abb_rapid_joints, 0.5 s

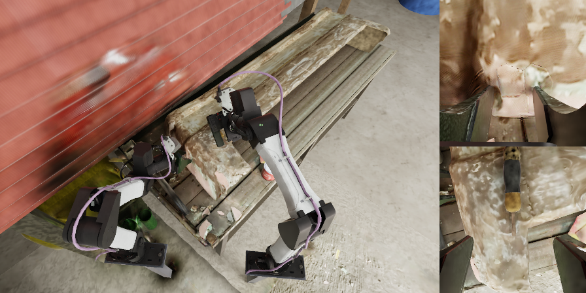R joints 29 94 106 -57 -4 -4, 357 -43 306, 59 40 -70, 57 -82 0, 86. L joints -4 83 28 38 43 11, 351 112 131, 65 -73 -22, -75 -66 1, 43. Camera -126 -36 965, 54 2 -84, 7 -100 3
T_ROB_R: MoveAbsJ [28.8,94.1,105.7,-56.7,-4.1,-4.3], vmax, fine, tool0;
T_ROB_R: g_MoveTo 85.6;
T_ROB_L: MoveAbsJ [-4.2,82.8,27.8,37.5,42.8,11.4], vmax, fine, tool0;
T_ROB_L: g_MoveTo 42.9;

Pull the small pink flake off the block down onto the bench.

T_ROB_R: g_MoveTo 86.7;
T_ROB_L: MoveAbsJ [-2.0,80.4,27.0,35.7,45.2,12.1], vmax, fine, tool0;
T_ROB_L: g_MoveTo 0.0;
